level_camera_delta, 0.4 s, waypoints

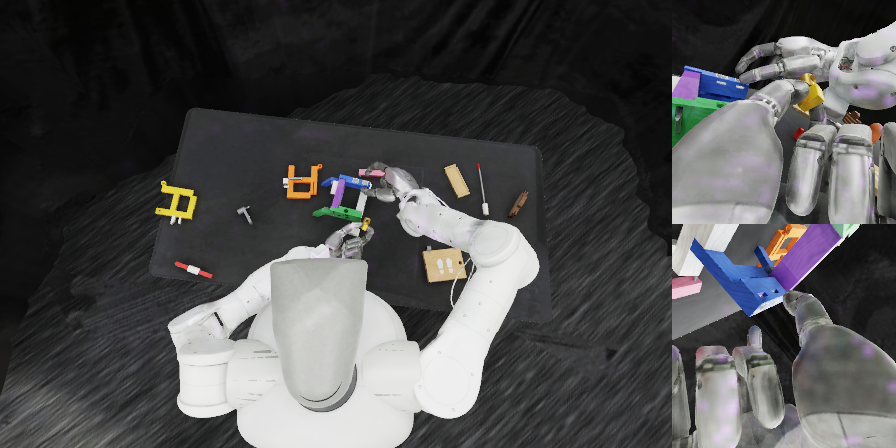R 85 1175 496, -74 64 19, -26 -2 -97, 41, tips -49 -71 200, -46 -121 201, -24 -78 98, -3 -82 92, 18 -87 80. L 72 1142 350, 55 -50 67, 83 40 -39, 8, tips -40 85 192, -41 100 193, -25 75 101, -5 78 96, 15 80 86. Camera 1288, -1 96 30, 100 1 0

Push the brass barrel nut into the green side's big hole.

R500500500500500500502t500499500i500500500r500500500 L470528512470488487492t500500500i500500500l500500500
